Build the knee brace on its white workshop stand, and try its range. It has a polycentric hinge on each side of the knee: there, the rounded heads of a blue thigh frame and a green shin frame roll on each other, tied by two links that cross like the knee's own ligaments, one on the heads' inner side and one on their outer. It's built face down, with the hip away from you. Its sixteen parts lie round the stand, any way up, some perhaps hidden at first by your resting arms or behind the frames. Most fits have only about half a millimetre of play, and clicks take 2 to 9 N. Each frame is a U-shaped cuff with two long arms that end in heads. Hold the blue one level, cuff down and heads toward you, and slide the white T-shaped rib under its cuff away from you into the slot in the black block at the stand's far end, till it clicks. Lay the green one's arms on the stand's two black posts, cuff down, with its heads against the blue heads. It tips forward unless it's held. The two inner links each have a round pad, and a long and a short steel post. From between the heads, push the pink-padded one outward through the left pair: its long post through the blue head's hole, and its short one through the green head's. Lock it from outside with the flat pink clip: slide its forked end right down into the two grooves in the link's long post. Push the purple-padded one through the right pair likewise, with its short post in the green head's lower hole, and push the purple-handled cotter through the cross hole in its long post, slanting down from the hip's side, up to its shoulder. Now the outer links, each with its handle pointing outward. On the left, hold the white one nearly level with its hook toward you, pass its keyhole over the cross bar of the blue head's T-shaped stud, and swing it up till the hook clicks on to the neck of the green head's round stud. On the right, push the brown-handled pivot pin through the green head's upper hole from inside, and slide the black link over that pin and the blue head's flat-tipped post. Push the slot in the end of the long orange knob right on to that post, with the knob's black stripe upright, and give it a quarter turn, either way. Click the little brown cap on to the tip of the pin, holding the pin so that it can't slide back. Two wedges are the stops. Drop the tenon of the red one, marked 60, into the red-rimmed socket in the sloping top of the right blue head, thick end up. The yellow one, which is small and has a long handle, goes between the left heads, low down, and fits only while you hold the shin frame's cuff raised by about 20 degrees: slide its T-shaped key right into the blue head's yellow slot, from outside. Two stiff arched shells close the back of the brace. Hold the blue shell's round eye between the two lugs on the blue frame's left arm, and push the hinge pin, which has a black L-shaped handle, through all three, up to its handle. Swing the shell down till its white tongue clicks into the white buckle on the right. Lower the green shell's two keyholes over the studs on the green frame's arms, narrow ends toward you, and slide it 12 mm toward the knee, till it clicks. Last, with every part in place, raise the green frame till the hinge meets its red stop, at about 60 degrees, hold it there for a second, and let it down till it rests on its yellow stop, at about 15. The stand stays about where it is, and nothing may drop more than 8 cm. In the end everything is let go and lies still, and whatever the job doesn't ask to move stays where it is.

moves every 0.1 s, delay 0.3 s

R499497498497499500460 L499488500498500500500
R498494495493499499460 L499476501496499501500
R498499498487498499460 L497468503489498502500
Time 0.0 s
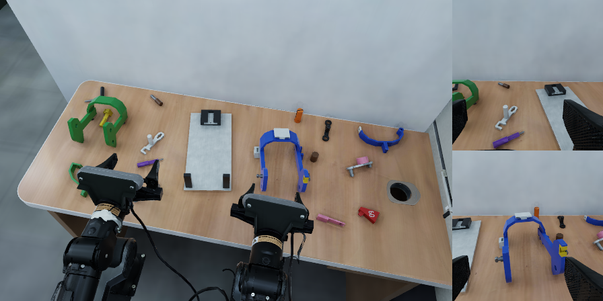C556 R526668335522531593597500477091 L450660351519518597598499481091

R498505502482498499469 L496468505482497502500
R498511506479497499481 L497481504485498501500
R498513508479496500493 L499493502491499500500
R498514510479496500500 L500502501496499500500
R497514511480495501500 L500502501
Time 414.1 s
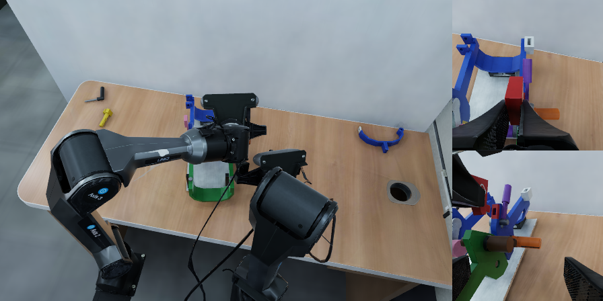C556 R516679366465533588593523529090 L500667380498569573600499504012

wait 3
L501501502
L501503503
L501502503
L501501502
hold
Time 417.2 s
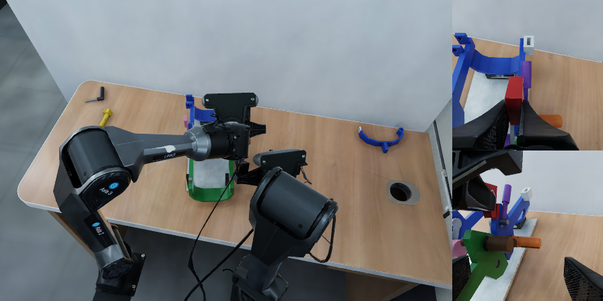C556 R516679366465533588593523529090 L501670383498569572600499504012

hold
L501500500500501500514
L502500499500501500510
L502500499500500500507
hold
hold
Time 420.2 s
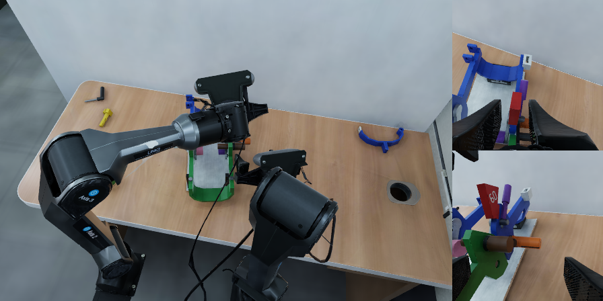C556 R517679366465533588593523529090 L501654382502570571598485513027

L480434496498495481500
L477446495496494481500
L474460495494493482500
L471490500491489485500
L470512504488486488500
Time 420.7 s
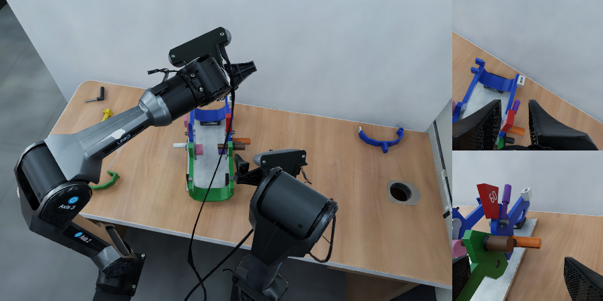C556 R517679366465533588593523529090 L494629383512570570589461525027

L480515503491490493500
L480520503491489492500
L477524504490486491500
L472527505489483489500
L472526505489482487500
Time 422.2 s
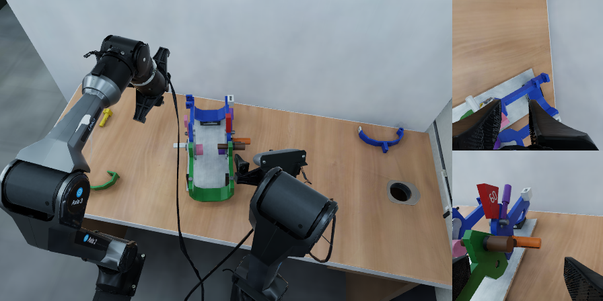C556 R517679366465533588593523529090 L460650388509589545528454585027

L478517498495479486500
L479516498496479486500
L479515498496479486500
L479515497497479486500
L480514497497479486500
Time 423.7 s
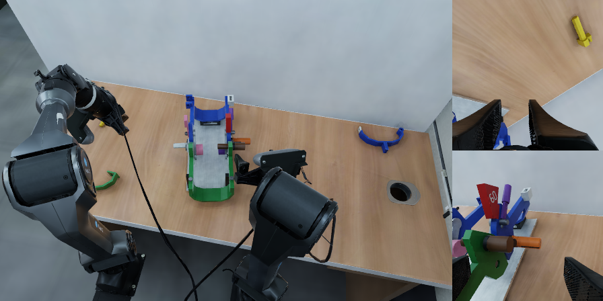C556 R517679366465533588593523529090 L432669390521587544435479573027

L470520521504484493500
L471518520505485495500
L468519517504484495500
L468519514504484496500
L468519511503485496500
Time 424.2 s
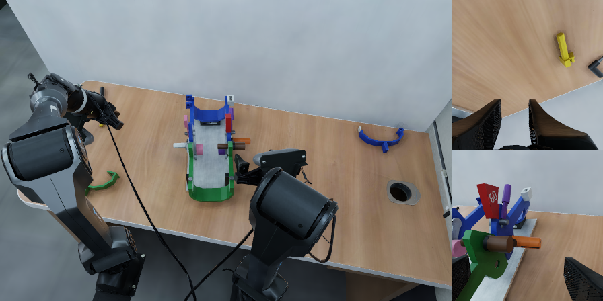C556 R517679366465533588593523529090 L422677398520584551420484557027

L477514508502489498500
L485515508501493498500
L490514509501495499500
L492514510501496499500
L493511510502496500500
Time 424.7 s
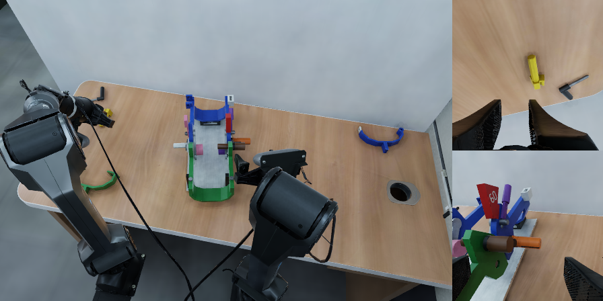C556 R517679366465533588593523529090 L411684403514581557410486541027

L494508509502497500500
L494507508502497500500
L495506507
L495506507
L495506507501498501500
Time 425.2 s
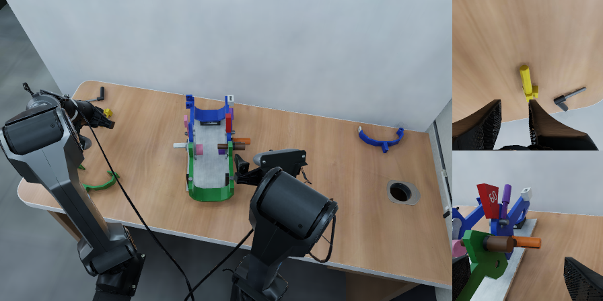C556 R517679366465533588593523529090 L409690406512581557408488537027

L496504506
L497502505
L499500504
L500499503
L500499503
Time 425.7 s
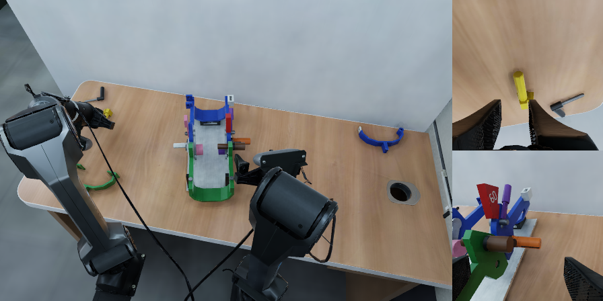C556 R517679366465533588593523529090 L408692407511581558407488535027

L500499503
L500499502
hold
hold
hold
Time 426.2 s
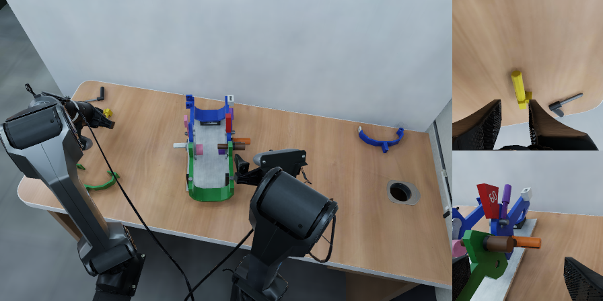C556 R517679366465533588593523529090 L407692408511581558407487534027

L501505505500496500500
L503511509500492499500
L502510508500492499500
L501511507500494499500
L501512506500496499500
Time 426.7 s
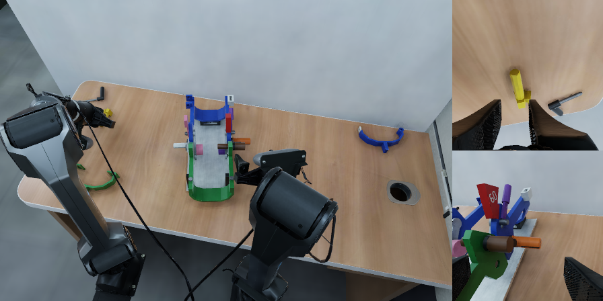C556 R517679366465533588593523529090 L408693409509580559407486533027

L501513506
L501509504
L501506503
L500505504
L500506505
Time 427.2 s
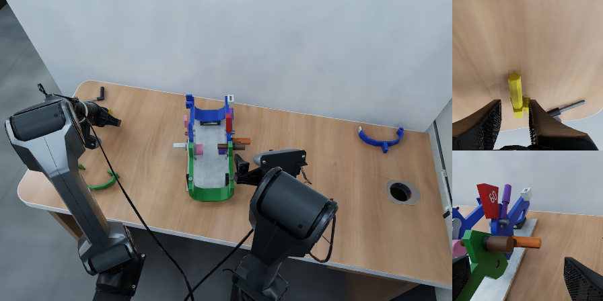C556 R517679366465533588593523529090 L408698412506580560404487527027

L500507506
L501506505
L500504504
L500501502
hold
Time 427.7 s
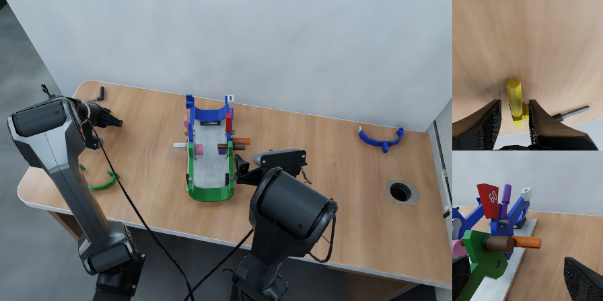C556 R517679366465533588593523529090 L408700414506580560404487526027

hold
hold
L500500500500500500473
L500500500500500500473
L500500500500500500486
L500500500500500500491
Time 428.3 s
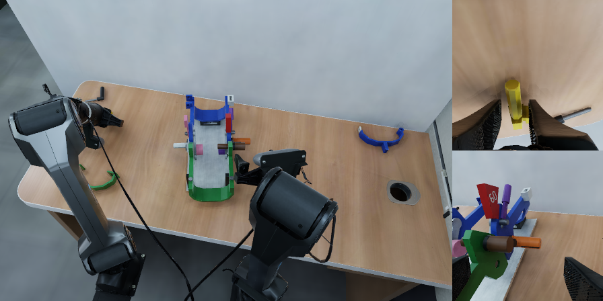C556 R517679366465533588593523529090 L408701415506580560404487526021

L500500500500500500491
L500500500500500500491
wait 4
L501487500500502502491
L501474500500504504491
L504475500501509509491
L506481500502513513491
L509490499502517516491
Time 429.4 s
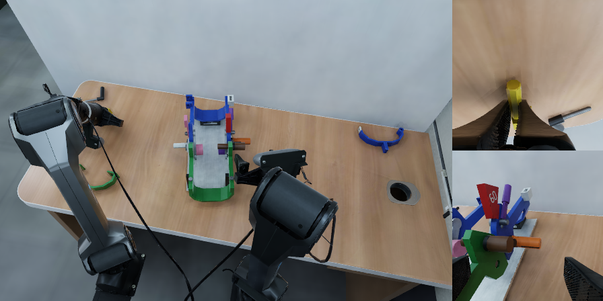C556 R517679366465533588593523529090 L408700415505580559405486527010

L510494497502518518491
L507495497502518519491
L506494497502517520491
L505494498502517520491
L505493497502517520491
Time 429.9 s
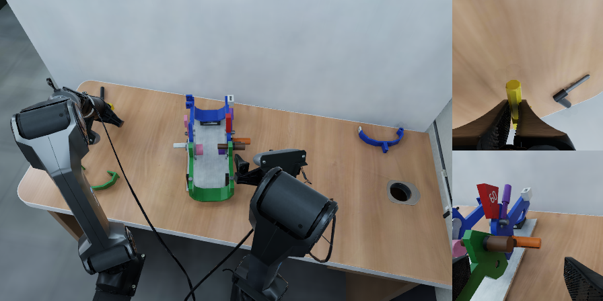C556 R517679366465533588593523529090 L411695416502580560415469543010

L505493497502518520491
L505493497502517520491
L505493497502517520491
L505493498501517520491
L505492498501517520491
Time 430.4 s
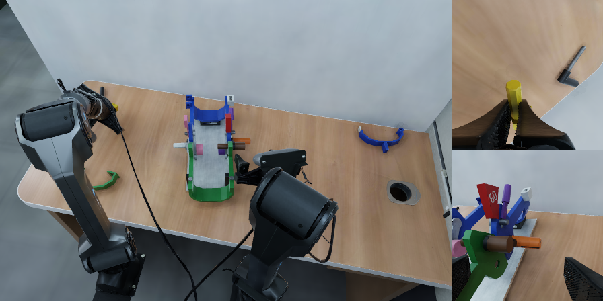C556 R517679366465533588593523529090 L414694415497578562438449560010

L505492497501517520491
L505492496501517521491
L504492497501517521491
L504491497501517521491
L504491497501517521491
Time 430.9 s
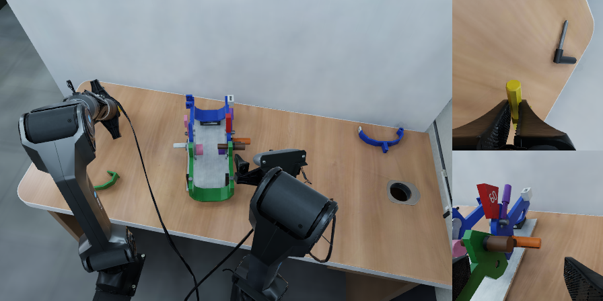C556 R517679366465533588593523529090 L416693415492576564468437570010

L504490497501517521491
L505491497501516522491
L505490497501516522491
L505490497500516522491
L504489497500515521491
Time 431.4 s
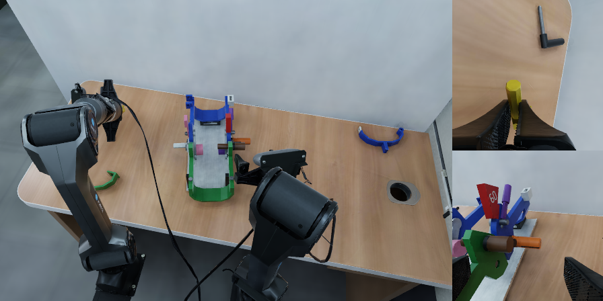C556 R517679366465533588593523529090 L419691414488573567502432574010

L503489496500514521491
L503489496500514521491
L503489496500514522491
L504489495500514522491
L504490495500514521491
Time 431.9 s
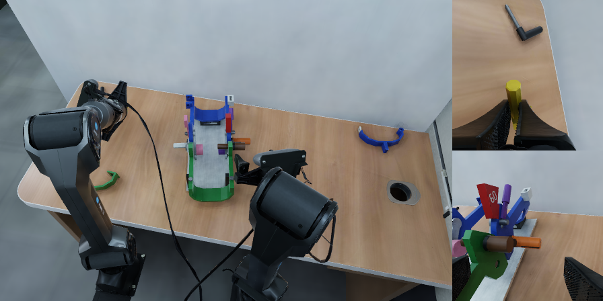C556 R517679366465533588593523529090 L421689414484569570537438569010

L503493495500514521491
L502496496500514522491
L503499496500514522491
L504500497500514522491
L505502498500514521491
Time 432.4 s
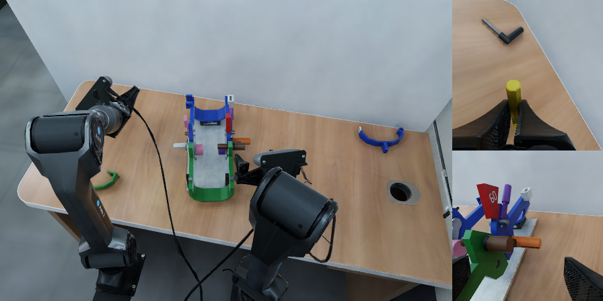C556 R517679366465533588593523529090 L423687412480565573565453560010

L506503498500514519491
L508505498501513517491
L509505499501512515491
L509504499501511513491
L508502499501510511491
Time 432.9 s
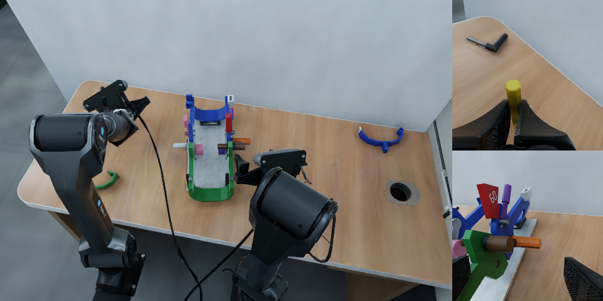C556 R517679366465533588593523529090 L426688412477559578585473545010

L507502499501508509491
L507502499501507508491
L507502499501507507491
L507502498501507507491
L507502498501507507491
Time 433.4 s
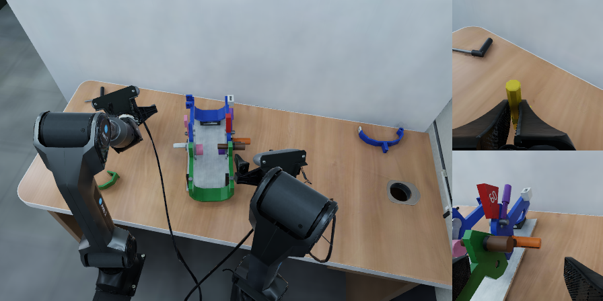C556 R517679366465533588593523529090 L429689412480555581593486533010

L507502498501507507491
L508502498501507506491
L508502498501507506491
L507504498501505505491
L505507499501504504491
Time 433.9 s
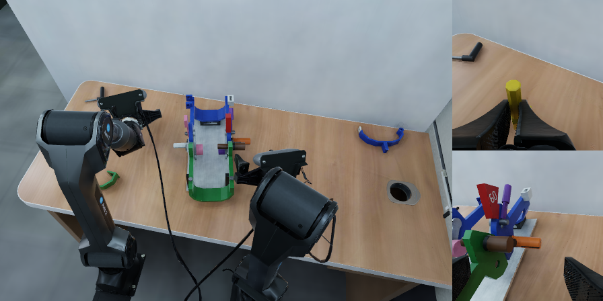C556 R517679366465533588593523529090 L432689412482552584597493525010

L503509499501503503491
L501510498
L501509498
L500508498
L500507498
